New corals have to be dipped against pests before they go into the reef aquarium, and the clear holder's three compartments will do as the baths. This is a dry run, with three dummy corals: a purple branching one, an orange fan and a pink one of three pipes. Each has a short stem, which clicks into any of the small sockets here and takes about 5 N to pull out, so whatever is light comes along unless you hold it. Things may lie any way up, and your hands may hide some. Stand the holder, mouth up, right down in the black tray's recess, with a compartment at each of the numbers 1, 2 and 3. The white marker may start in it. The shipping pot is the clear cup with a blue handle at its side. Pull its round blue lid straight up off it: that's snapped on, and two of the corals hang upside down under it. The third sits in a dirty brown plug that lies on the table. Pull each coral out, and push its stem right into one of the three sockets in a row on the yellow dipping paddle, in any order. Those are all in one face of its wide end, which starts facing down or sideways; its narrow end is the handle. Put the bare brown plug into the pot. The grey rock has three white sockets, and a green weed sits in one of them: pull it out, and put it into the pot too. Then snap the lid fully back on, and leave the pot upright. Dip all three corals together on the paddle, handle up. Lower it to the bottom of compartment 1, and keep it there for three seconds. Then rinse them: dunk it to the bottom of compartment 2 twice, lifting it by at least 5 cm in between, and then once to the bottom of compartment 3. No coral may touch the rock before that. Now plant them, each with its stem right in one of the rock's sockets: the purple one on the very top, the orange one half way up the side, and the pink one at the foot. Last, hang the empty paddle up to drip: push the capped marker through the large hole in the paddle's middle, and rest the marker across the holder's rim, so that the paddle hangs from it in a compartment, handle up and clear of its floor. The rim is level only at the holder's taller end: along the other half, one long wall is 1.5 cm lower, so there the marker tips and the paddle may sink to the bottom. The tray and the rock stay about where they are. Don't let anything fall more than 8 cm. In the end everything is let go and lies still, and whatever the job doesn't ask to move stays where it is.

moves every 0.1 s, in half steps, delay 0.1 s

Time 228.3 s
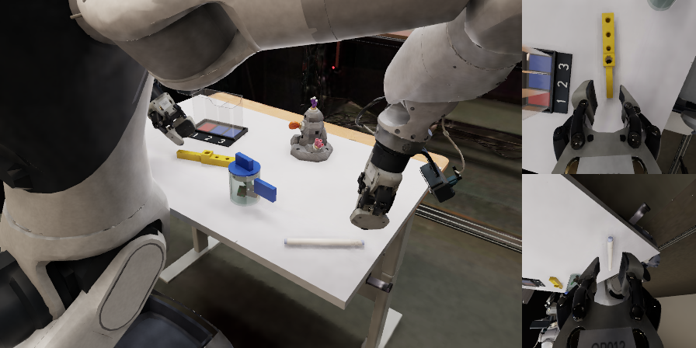C531 R541609389478598500498500400034e545501324 L454609468558579481470500405039e357508488

hold
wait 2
R500518500 L506516495
R498534501499502498500 L514528492
R495536496 L514530489
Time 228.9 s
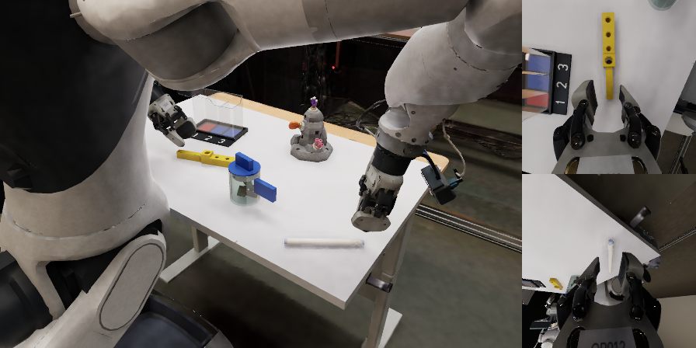C531 R542611389479598501497500400034e545501326 L455611467558579482470500405039e358509488

R498524497e504480532 L509520495
R497518500e504472538 L508514497
R501518494 L512514499
R498518494 L510514497
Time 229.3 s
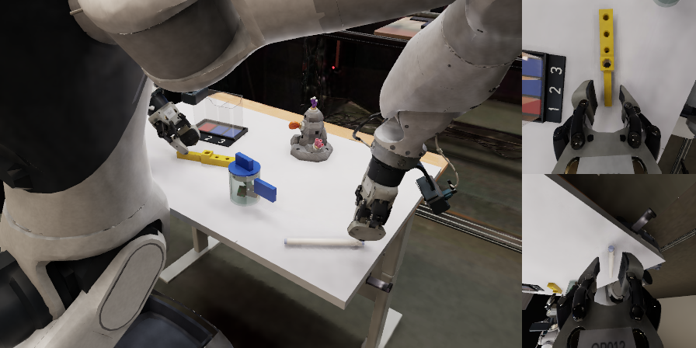C531 R541616389479598501497500400034e547499332 L457615466558579481470500405039e362511489

R496516495e501484527 L509512498
R497514500e501480534 L509510498
R501514494 L509510498
R499514496 L509510498
